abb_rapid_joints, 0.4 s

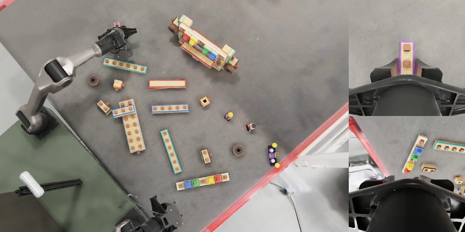R joints -10 45 -43 -3 57 4, 197 -348 213, 55 -12 -83, 23 97 1, 44. L joints -3 135 -105 32 57 101, 515 367 42, 26 43 -86, 87 -50 1, 31. Camera 304 -226 1498, 10 10 -99, 74 -68 0
T_ROB_R: MoveAbsJ [-10.4,44.8,-42.8,-2.8,57.2,3.7], vmax, fine, tool0;
T_ROB_R: g_MoveTo 43.8;
T_ROB_L: MoveAbsJ [-3.3,134.9,-105.2,31.8,57.2,101.0], vmax, fine, tool0;
T_ROB_L: g_MoveTo 30.9;

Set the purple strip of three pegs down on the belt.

T_ROB_R: g_MoveTo 44.5;
T_ROB_L: MoveAbsJ [-0.8,124.1,-91.8,33.0,58.6,93.6], vmax, fine, tool0;
T_ROB_L: g_MoveTo 17.6;
